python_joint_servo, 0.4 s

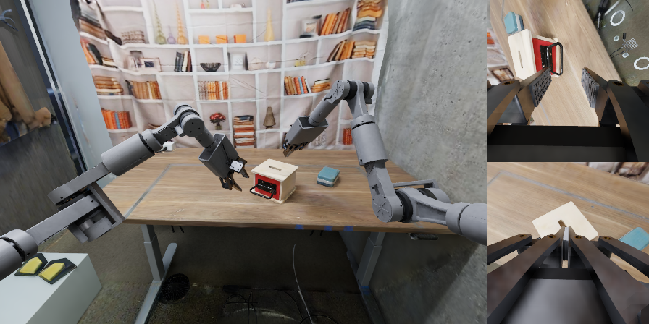R joints -22 88 108 -73 12 99 -7, 786 -169 206, 61 22 -76, 33 -94 -1, 0. L joints 0 89 -51 -62 -57 83 61, 681 5 143, 41 -41 -82, -67 47 -57, 45. Torso joints 0. Base. Camera 47 1 507, 91 0 -42, -1 -100 -1
right.servo_j([-0.386, 1.531, 1.883, -1.281, 0.218, 1.722, -0.123])
right.gripper.move(0.000)
left.servo_j([-0.001, 1.556, -0.882, -1.079, -0.989, 1.442, 1.068])
left.gripper.move(0.045)
torso.move(0.000)
base.move(0.000, 0.000, 0.000)

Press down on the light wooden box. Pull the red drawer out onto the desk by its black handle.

left.gripper.move(0.044)
base.move(0.019, 0.000, 0.000)
